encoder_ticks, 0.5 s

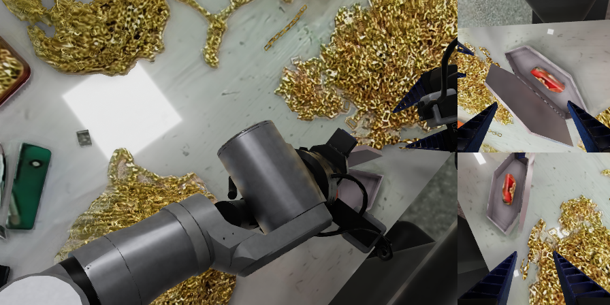R joints 40 -67 16 -142 -41 30 -116, 150 -192 71, 37 51 -78, 86 -51 7, 55. L joints -88 43 -94 -126 -110 -50 -19, 190 -26 109, -15 -32 -94, -4 95 -31, 103. Camera 187 169 973, 15 -17 -97, -75 -66 0
2502,1283,2226,430,1581,2391,731,55,1052,2540,976,617,799,1475,1827,103

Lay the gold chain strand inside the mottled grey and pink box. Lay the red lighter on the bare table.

2055,1276,2305,464,1459,2799,782,47,997,2444,941,653,805,1413,1919,103
